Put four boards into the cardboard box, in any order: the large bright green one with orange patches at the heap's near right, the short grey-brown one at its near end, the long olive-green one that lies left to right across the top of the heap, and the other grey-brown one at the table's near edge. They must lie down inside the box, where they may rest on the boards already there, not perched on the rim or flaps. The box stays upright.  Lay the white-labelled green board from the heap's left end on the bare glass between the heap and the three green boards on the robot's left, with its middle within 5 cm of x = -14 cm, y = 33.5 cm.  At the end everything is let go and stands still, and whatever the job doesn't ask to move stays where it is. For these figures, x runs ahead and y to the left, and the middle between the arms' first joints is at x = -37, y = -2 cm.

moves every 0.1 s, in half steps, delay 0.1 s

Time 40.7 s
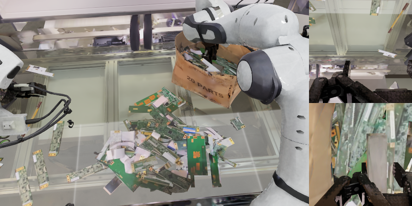C557 R569716443523597488452501412046e576608341 L415644349495588547400500490088e438599201

hold
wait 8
R500476500
R500454500
R500414498498502500540
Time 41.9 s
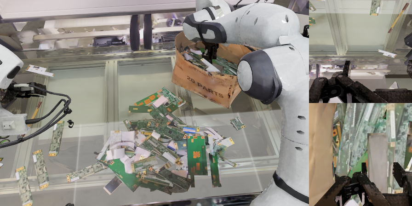C557 R569713444523597489452501412046e576607340 L415644349495588547400500490088e438599201

R500396498498502502540
R500380498498500502538
R500378498498500500529
R491394465500508500519
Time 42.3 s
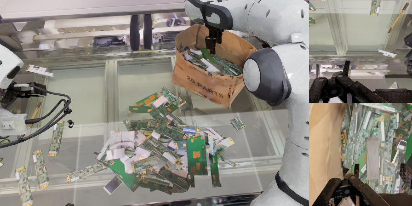C557 R569691443523597488451501413071e577600335 L415644349495588547400500490088e438599201

R480412432502516502510
R472452393504526504500
R469480379508532505500
R470508375508532505500 L509520495496508504460
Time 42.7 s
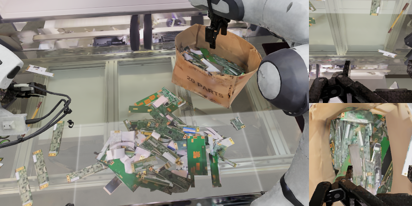C557 R564674428519597487438501421086e578588321 L415644349495588547400500490088e438599201

R469510377508530503500 L517540492491516505460
R469512379508530503500 L532576485483530508461
R469522381510532503500 L538596481479540512472
R469540383510532505500 L546616476474544516482
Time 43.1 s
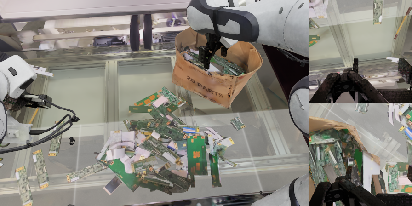C557 R557677399513599488420503441086e581575297 L421658346498593536401493512055e434597203

R473548385510532505500 L548618476474548518493
R474562393508532505500 L550622477472548516500
R473570399508532503500 L550620481472548516500
R475580407508532503500 L548620480472548517500
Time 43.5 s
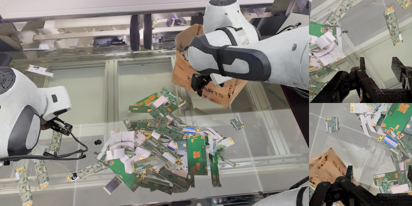C557 R552687378507599491409503460086e584572281 L430681340497598520411488544047e428590211

R476584409510532503500 L548620478474548518500
R478588412510532505500 L546620478472550516500
R478588414510534505500 L546620478472550517500
R478590430508530505500 L538612477474544516500
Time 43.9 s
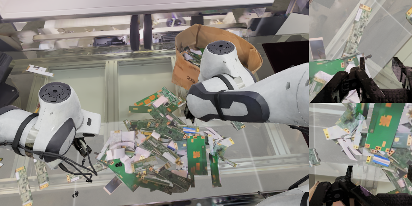C557 R547705359503600495401502484086e584571274 L440706334488599501436491576048e427577236

R481592442508524503500 L532606477479538514500
R487576465506518503500 L516580479485530509500
R490558477504514502500 L509560485487524507500
R493524493502506500500 L505526494494512503500
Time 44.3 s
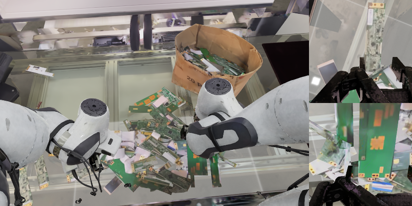C557 R545722348500600499400500501086e581572278 L445727328478597491459499591048e435571265

R494506497 L502506502
R498496504 L500496502
hold
hold
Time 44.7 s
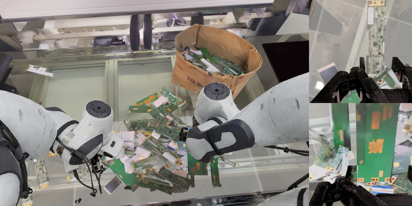C557 R544724347500600500400500503086e580572280 L446729328476597490462501592048e437572269

hold
hold
hold
hold
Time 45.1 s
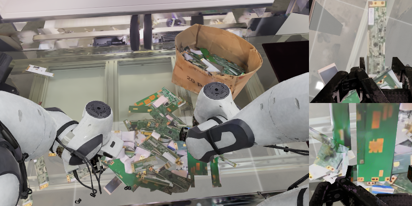C557 R544724347500600500400500502086e580572280 L446729328476597490462501592048e437572269

R500506500
R500512498
R500514500
R500514500
R500514500
R498514500
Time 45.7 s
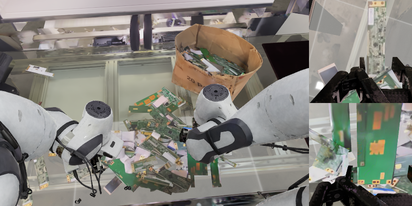C557 R544726347500600499400500502086e579572283 L446729328476597490462501592048e437572269

R500514500
R500514500
R500512500
R498514500
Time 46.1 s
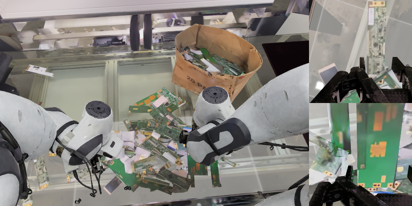C557 R544729346500600499400500502086e578573286 L446729328476597490462501592048e437572269

R500514500
R500512500
R500514500
R500514500
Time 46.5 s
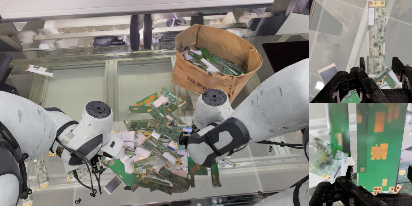C557 R544731346500600499400500502086e578573290 L446729328476597490462501592048e437572269

R500514500
R500512502
R498512502
R500514502
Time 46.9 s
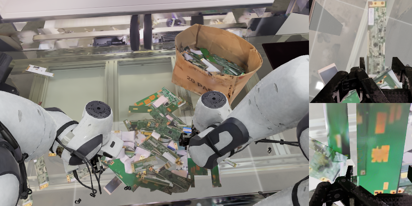C557 R544734346500600499400500502086e577574293 L446729328476597490462501592048e437572269

R500514502
R500514502
R500510502
R500508502
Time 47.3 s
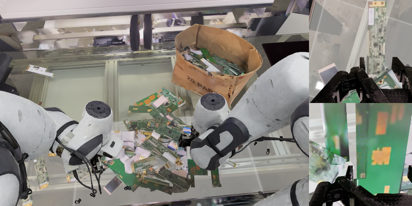C557 R544736346500600499400500502086e577575296 L446729328476597490462501592048e437572269

R500504502
R498504500
R498506500
R500506500
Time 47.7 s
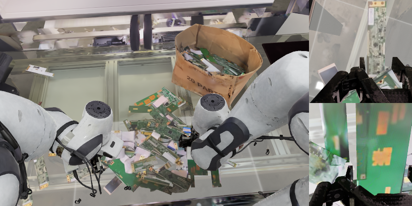C557 R544737346500600499400500502086e576576298 L446729328476597490462501592048e437572269

R500506502
R500504502
R498504500
R498506500
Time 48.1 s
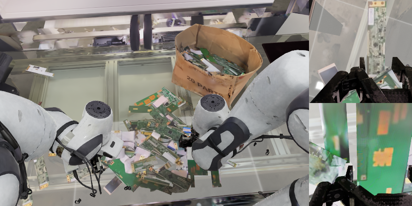C557 R545738346500600499400500502086e576576299 L446729328476597490462501592048e437572269

R498506500
R500506502
R500506500
R498506500
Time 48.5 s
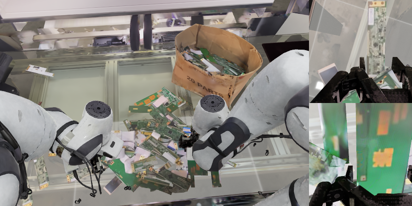C557 R544738346500600500400500502086e576576300 L446729328476597490462501592048e437572269

R500500500
hold
hold
hold
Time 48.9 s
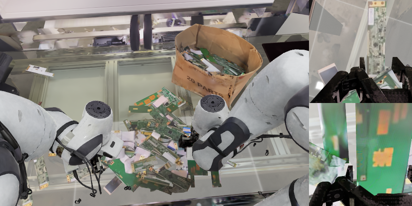C557 R544738346500600500400500502086e576576300 L446729328476597490462501592048e437572269

R500496500
R500492500
R500492500500500500460
R500496498500500500460
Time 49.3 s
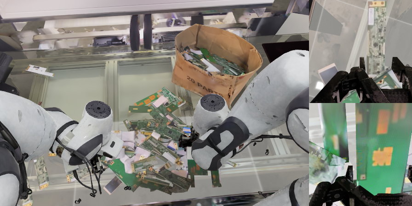C557 R544737347500600500400500502085e576576299 L446729328476597490462501592048e437572269

R502502498500500500460
R500502500500500500460
R500502500500500500460
R500502500500500500460
